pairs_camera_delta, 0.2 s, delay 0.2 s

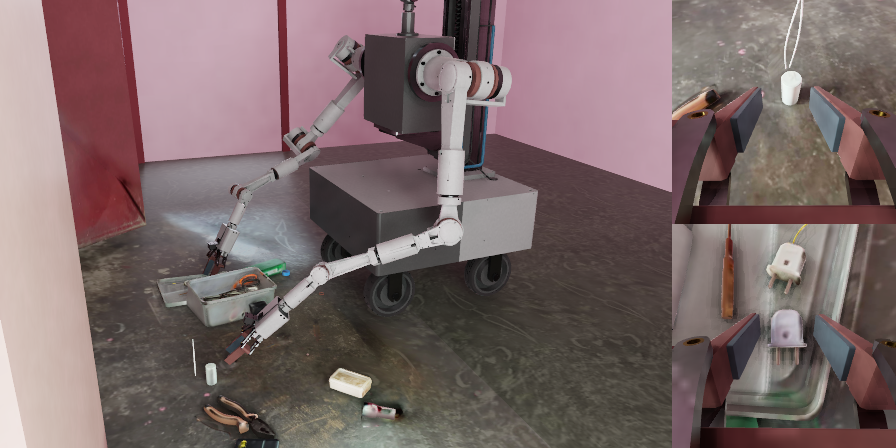R -458 184 2195, -43 90 6, -50 -30 81, 50. L -276 339 1593, -74 66 15, -12 -34 93, 43. Base. Camera 955, 0 -94 -34

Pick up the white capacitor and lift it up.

R: position x=+10 y=-22 z=-5 rotation rx=-0.1 ry=+0.0 rz=-0.1 grip=+1 | L: position x=-15 y=+16 z=+10 rotation rx=+0.1 ry=+0.1 rz=-0.1 grip=+1 | base forward=+0 left=+0 turn_left=+0.1
